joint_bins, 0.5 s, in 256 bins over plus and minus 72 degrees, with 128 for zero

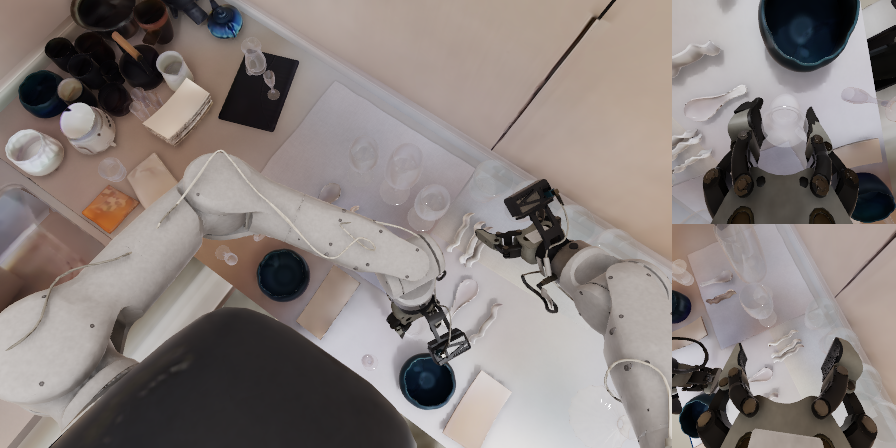R joints 35 -58 -58 -78 10 -34 1, 559 -124 200, 31 69 -65, 91 -41 0, 109. L joints 13 -83 2 -79 30 -42 -52, 318 -118 58, -18 -37 -91, -90 44 0, 51. Camera 202 -4 955, 21 15 -97, 59 -81 0

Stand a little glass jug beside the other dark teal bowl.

128 128 128 128 128 128 128 232 132 134 126 112 123 170 118 59
